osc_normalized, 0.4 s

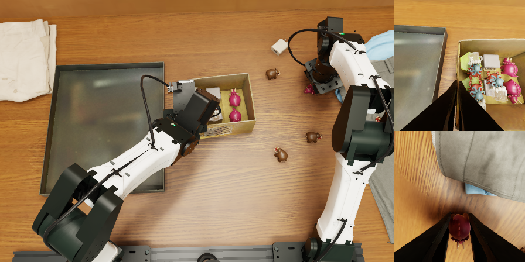R 470 -334 14, 8 -18 -98, -95 -31 -2, 31. L 369 60 90, 65 5 -76, 6 -100 -1, 5. Camera 17 29 898, 34 0 -94, -2 -100 -1

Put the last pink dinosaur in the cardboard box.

[-0.044, 0.082, 0.368, -0.005, 0.030, 0.172, 1.00, 0.000, 0.000, 0.000, -0.003, 0.002, -0.002, 1.00]
